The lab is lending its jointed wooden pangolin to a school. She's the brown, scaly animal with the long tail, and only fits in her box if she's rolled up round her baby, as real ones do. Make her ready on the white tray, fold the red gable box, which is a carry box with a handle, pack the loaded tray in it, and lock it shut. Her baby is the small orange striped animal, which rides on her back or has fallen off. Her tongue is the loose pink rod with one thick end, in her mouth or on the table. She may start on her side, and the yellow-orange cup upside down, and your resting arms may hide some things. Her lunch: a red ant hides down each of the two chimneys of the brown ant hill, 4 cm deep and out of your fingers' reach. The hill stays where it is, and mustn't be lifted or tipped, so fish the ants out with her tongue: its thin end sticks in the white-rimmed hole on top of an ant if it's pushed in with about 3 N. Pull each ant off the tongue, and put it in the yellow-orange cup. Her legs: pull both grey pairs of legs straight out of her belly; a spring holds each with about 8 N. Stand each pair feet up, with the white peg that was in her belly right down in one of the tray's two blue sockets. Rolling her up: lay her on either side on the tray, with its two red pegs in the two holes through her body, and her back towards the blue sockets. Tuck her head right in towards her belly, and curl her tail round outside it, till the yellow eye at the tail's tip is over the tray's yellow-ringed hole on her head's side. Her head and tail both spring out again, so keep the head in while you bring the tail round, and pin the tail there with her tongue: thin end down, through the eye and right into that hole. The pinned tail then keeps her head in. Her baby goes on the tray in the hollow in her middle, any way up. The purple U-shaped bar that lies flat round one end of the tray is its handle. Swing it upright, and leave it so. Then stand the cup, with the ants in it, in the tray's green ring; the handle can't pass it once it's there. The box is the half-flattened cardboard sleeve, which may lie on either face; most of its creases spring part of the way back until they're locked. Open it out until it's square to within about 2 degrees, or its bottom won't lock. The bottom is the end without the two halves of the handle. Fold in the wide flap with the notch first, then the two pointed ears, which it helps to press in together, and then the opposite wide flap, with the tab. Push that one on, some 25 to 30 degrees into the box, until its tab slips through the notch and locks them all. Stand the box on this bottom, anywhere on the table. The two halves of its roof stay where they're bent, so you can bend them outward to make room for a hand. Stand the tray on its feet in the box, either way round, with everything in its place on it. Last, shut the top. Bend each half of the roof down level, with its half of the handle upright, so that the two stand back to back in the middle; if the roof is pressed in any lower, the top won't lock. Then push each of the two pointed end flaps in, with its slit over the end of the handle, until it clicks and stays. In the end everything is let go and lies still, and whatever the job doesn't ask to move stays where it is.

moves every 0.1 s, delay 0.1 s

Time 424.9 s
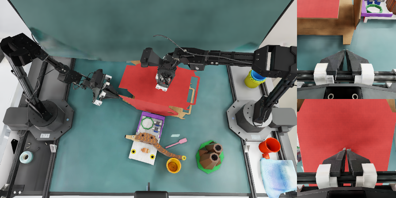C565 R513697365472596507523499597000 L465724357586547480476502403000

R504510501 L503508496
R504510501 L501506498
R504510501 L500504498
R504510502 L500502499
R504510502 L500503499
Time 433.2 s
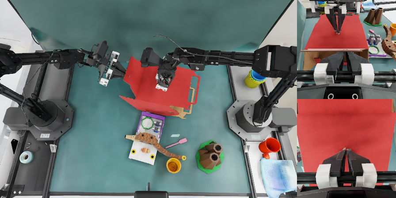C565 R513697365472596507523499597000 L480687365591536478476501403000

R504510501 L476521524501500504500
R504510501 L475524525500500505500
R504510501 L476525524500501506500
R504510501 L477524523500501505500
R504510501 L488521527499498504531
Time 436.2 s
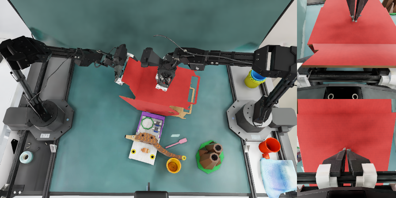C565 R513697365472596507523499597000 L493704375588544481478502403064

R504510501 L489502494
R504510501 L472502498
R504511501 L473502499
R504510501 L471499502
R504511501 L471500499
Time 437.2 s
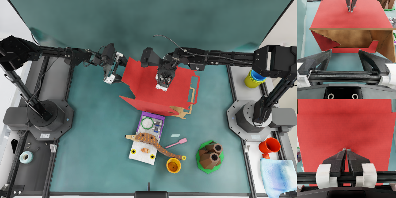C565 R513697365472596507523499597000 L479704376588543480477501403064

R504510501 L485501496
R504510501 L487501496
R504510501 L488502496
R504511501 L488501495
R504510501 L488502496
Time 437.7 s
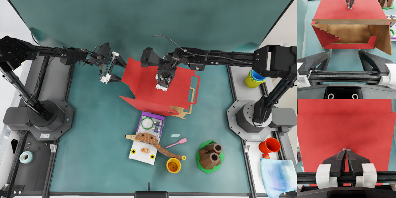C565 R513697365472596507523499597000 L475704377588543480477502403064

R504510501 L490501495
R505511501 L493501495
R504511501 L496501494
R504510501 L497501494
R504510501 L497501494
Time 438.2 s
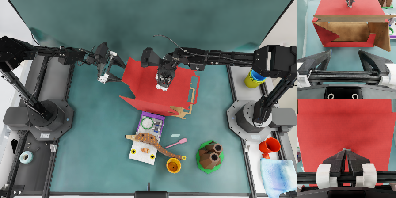C565 R513697365472596507523499597000 L473704377588543480477502403064

R504510501 L497501494
R504510501 L497501494
R504510501 L497501494
R504510501 L497501494
R504510501 L497501494
R504510501 L497501494
R504510501 L497501494
R504510501 L497501494
R504510501 L497501494
R504510501 L488500482499501500469
R504510501 L479499472499501500469
R504511501 L474498467499500500481
R504510501 L482499477
R504510501 L485500475499500500478
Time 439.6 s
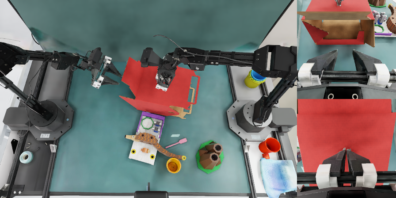C565 R513697365472596507523499597000 L466703369588543479476501403035

R505510501 L485502468499500500478
R504510501 L484502461499500500487
R504510501 L490503472
R505511501 L493504469499501501487
R504511501 L493506464499501501487
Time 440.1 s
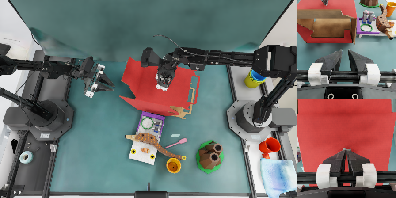C565 R513697365472596507523499597000 L461702357588543480477502403008

R504510501 L493506456
R504510501 L495506468
R504510501 L497505483
R504510501 L498505494
R504510501 L510505495
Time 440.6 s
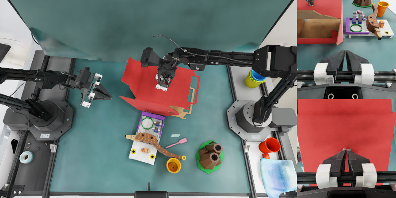C565 R513697365472596507523499597000 L459703346588543479475502403000

R504511501 L521505493
R504510501 L530505491
R504510501 L533503494
R504510501 L525503506
R504510501 L518504516
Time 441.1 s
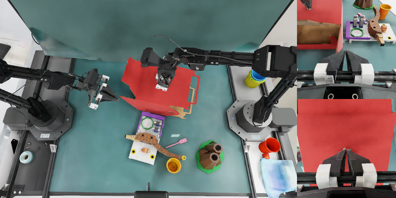C565 R513697365472596507523499597000 L468703344588543478475502403000

R504510501 L514504525
R504510501 L515503527
R504510501 L519503524
R504510501 L522503521
R504510501 L524503515
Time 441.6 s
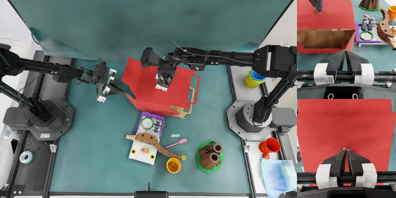C565 R513697365472596507523499597000 L475703353588543479475502403000

R504510501 L526503512
R504510501 L527503505
R504511501 L527503501
R504511501 L527503498
R504510501 L527503498
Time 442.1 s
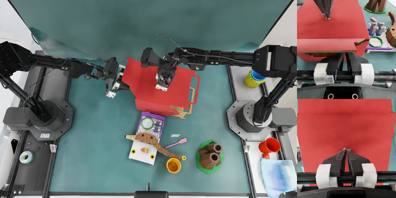C565 R513697365472596507523499597000 L485703358588543479476502403000

R505510501 L519503497
R505511501 L510503497
R505510501 L493503502
R504510500 L479503507
R504510500 L471503510
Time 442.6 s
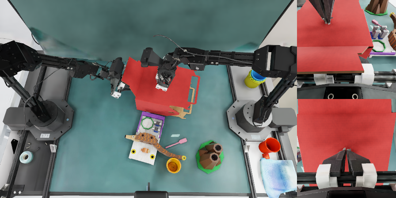C565 R513697365472596507523499597000 L489704358588543478475502403000

R504510501 L471501511
R504510501 L476501507
R504510500 L485501502
R504510501 L487502501
R504510501 L488502501
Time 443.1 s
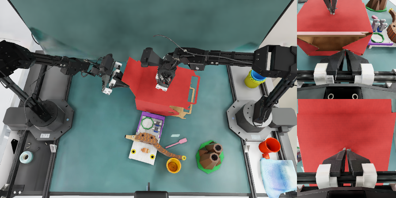C565 R513697365472596507523499597000 L479704362588543479476501403000

R504510500 L488502503
R504510500 L489501502
R504510501 L490501501
R504510501 L490501501
R504510501 L490502502
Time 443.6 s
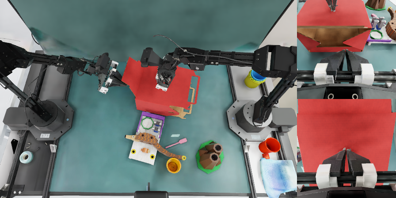C565 R513697365472596507523499597000 L475704363588543479476501403000

R504510500 L492502501
R504510501 L495502499
R504510500 L497502498
R504510501 L498502498
R504510501 L498502498
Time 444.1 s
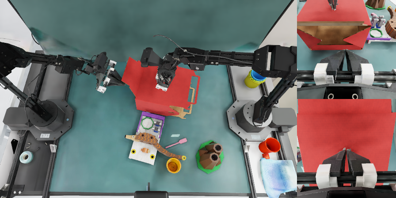C565 R513697365472596507523499597000 L473704364588543478475501403000

R504510500 L498502498
R504510501 L499502498
R504510501 L498502498
R504510501 L498502499
R504510501 L499501499
R504510500 L499501499
R504510500 L499502499
R504510501 L499502499
R504510501 L499502499
R504510500 L499502499
R504510501 L499502499
R504510500 L499502499
R504510501
R504510501
R504510501 L492495511500500503500
R504510500 L484489522501500505500
R504510501 L482484529502499504500
R504510501 L483475530503500506500
R504510500 L484467529504500509500
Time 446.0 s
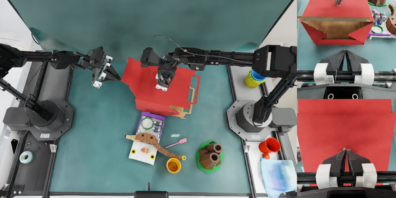C565 R513697365472596507523499597000 L467701370585548479476499403000

R504510500 L492454521506501513500
R504510500 L499447512507501515500
R504511501 L505443505508502516500
R504511500 L508442500508503517500
R505510501 L507460500506502511500
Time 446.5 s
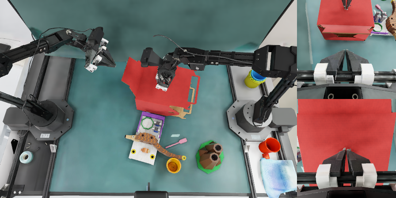C565 R513697365472596507523499597000 L464682376573566482477498403000

R504511500 L506478501505502504500
R504510500 L518494500503500500500
R504511500 L532497496
R505511501 L544500492
R504510500 L547502491
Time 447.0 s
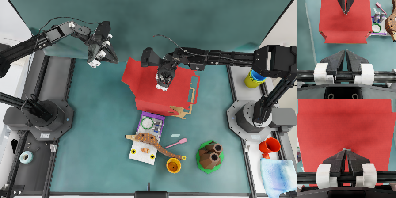C565 R513697365472596507523499597000 L470676375567572483476500403000

R504510500 L536510495
R504510501 L526517498
R504510500 L514523502
R504510500 L506528502500500498500
R504510501 L499531502499500497500
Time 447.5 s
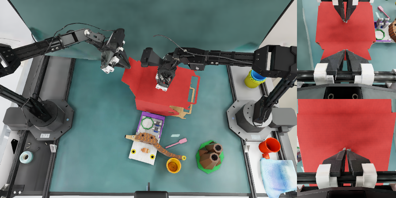C565 R513697365472596507523499597000 L480682372568572483475502403000

R504510500 L494530504498499496500
R504510500 L492530506498498495500
R504510501 L493530507497497494500
R504510501 L497531505497497492500
R504510501 L499532503496497490500
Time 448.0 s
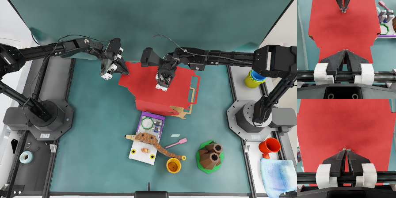C565 R513697365472596507523499597000 L478694372573566481473503404000

R504510500 L503532502495497488500
R504510500 L506532501494497487500
R504510500 L511530500493497486500
R504510501 L513529498493498486500
R504511500 L518525496493498486500
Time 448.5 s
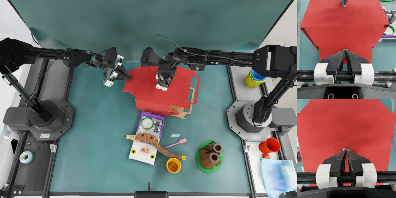C565 R513697365472596507523499597000 L480707372585549479474504404000

R504510501 L521523496493498487500
R504510500 L524518493494499489500
R504510500 L526512491495500490500
R504511500 L527504490497501492500
R504511500 L527499490498501494500
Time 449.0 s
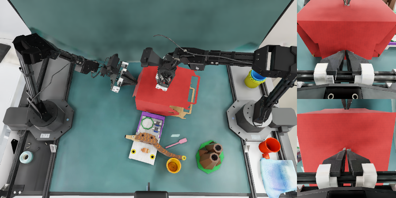C565 R513697365472596507523499597000 L488715371592532479477501403000

R504510500 L520498492499502496500
R504510500 L516498493500502497500
R504511500 L514498494
R504511500 L515498493
R504511500 L516498493
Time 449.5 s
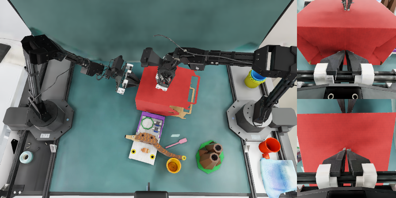C565 R513697365472596508523499597000 L493715369593528478477500403000

R504510500 L514498493
R504510499 L514498493500502498500
R503510499 L515498492
R504510499 L514497492
R504510499 L513497492
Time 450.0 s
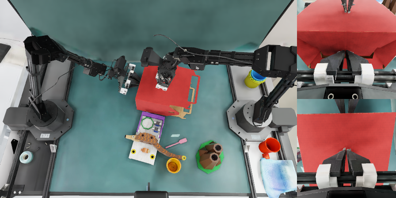C565 R513697366472596508523499597000 L497715369594527479478500403000

R504511499 L514498491
R503510499 L514498491
R503510499 L511499492
R504510499 L508498493
R504510499 L508497493
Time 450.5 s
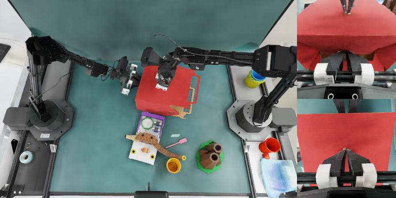C565 R513697366472596508523499597000 L499715369594527479477501403000

R504510499 L508497493
R503510499 L507497493
R504510499 L507497493
R504510499 L507498493
R503510499 L507497493
R503510499 L507497493
R504511499 L508497492
R504510499 L507497493
R504511499 L507497493
R504510499 L508497492
R503510499 L507497493
R503510499 L507497493
R503510499 L507497493
R504511499 L507497493
R504510499 L499497495
R504510499 L490498498
R504510499 L481498500500501500500
R503510499 L476498503500501501500
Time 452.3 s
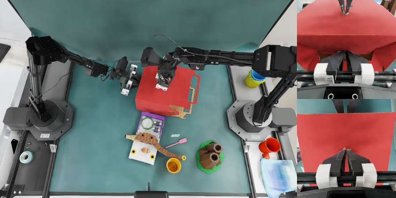C565 R513697366472596508523499597000 L498715368593527477476500403000

R504510499 L474495507501500501500
R504511499 L474495507
R503510499 L468494509502500503500
R503510499 L463493510502500504500
R504510499 L464493511502499505500
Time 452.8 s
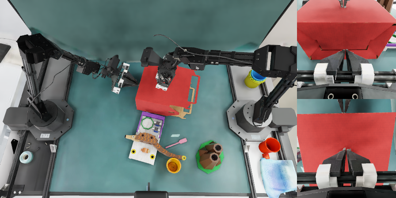C565 R513697366472596508523499597000 L487714370592530476475501403000

R504510499 L469495508501499505500
R504510499 L474497505501499504500
R504510499 L478497504501499503500
R504510499 L482498504501500503500
R504511499 L485498504
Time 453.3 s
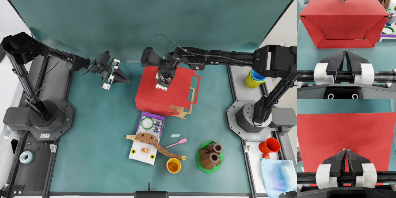C565 R513697366472596508523499597000 L476712373591535477475501403000

R504510499 L487499503
R503510499 L488499502500499502500
R503510499 L489498502
R504510499 L488499502
R504510499 L490500502499499502500
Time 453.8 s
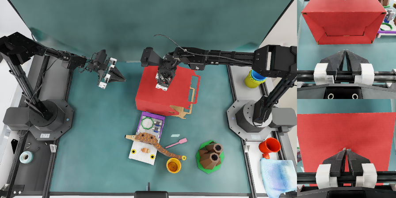C565 R513697366472596508523499597000 L471712374590537477475502403000

R504510499 L493500502
R503510499 L495499501
R503510499 L496500501
R503510499 L497500501
R504511499 L497500501
